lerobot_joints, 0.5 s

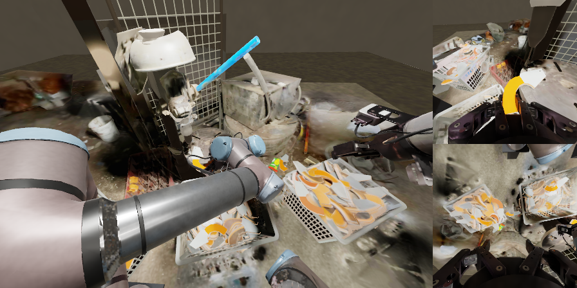R joints 44 -127 111 -95 -69 -41, 375 -369 688, 49 -1 -87, 2 100 0, 87. L joints 35 -74 96 -80 -57 42, 486 97 454, 19 67 -72, 96 -27 0, 33. Camera 76 5 1016, 72 5 -69, 5 -100 -3
{"right_j1.pos": 43.7, "right_j2.pos": -127.2, "right_j3.pos": 110.9, "right_j4.pos": -94.9, "right_j5.pos": -69.4, "right_j6.pos": -40.9, "right_grip.pos": 99, "left_j1.pos": 35.2, "left_j2.pos": -73.6, "left_j3.pos": 95.7, "left_j4.pos": -80.1, "left_j5.pos": -56.8, "left_j6.pos": 42.0, "left_grip.pos": 37}

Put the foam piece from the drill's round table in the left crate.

{"right_j1.pos": 43.7, "right_j2.pos": -127.2, "right_j3.pos": 110.9, "right_j4.pos": -94.9, "right_j5.pos": -69.4, "right_j6.pos": -40.9, "right_grip.pos": 99, "left_j1.pos": 34.6, "left_j2.pos": -73.4, "left_j3.pos": 94.3, "left_j4.pos": -78.7, "left_j5.pos": -57.2, "left_j6.pos": 41.3, "left_grip.pos": 0}
